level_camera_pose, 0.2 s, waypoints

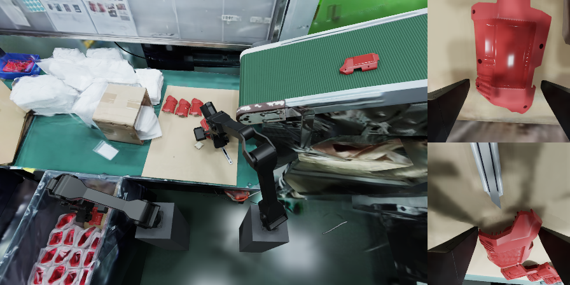R -20 914 581, -12 90 42, -96 1 -29, 67. L -628 1169 275, 5 100 0, -99 5 10, 86. Camera 934, -2 87 50, 100 2 0
R495728395488590542404501471067 L343792319505600500401505510086

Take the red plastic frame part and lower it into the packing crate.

R495727394489590542404501471047 L343790319504600500401504510086
